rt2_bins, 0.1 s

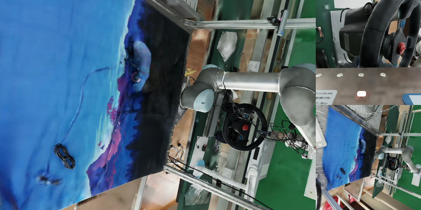R 128 376 366, 0 -1 -100, -14 -99 1, 31. Camera -45 -990 577, 10 81 -58, -18 59 79

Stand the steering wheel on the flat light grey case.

0 128 132 126 128 128 128 255
